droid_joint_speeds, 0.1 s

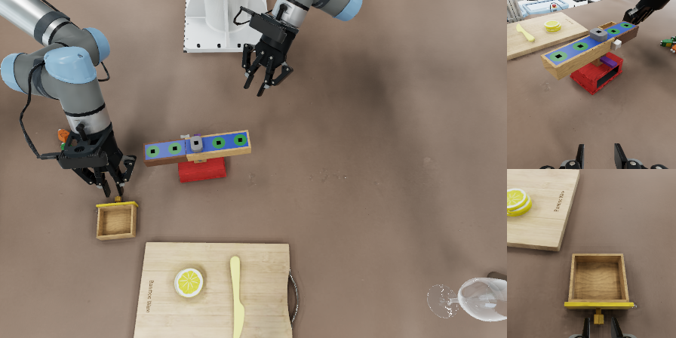R joints 35 -69 89 -58 87 63, 568 -275 44, 50 2 -87, 5 -100 0, 27. L joints -6 -110 -103 -133 -62 -41, 317 64 88, 54 -42 -73, -61 -79 0, 38. Camera 848 10 803, -39 5 -92, 5 100 4

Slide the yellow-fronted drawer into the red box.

[0.00, 0.02, -0.05, 0.03, 0.00, 0.00, 0.69, 0.00, 0.00, 0.00, 0.00, 0.00, 0.00, 0.57]
